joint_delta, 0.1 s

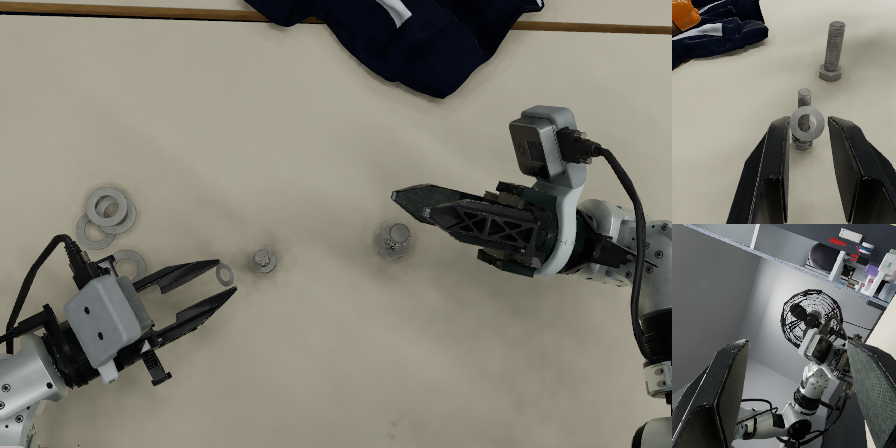R joints -58 -34 24 51 80 58 81, 321 -51 158, 18 91 37, 32 30 -90, 52. L joints -13 40 3 -7 -25 9 -58, 279 109 65, 45 -85 -27, -88 -47 1, 19. Camera 241 10 683, 13 0 -99, -3 -100 0

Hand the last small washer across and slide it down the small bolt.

R500500500500500500500501 L488492487497507511511481
